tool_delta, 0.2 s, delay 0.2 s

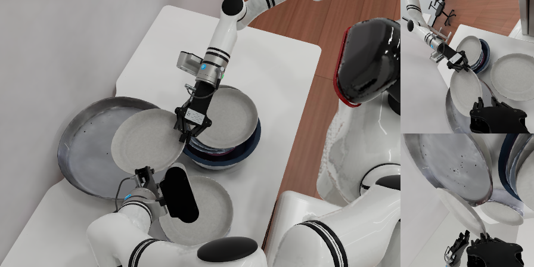R -36 790 458, -36 41 -84, 83 54 -9, 4. L -103 775 350, 1 75 67, 30 63 -71, 26. Camera 1023, 0 86 52, 100 0 0

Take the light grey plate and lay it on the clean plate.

R500500500500500500496 L499495534500498501501
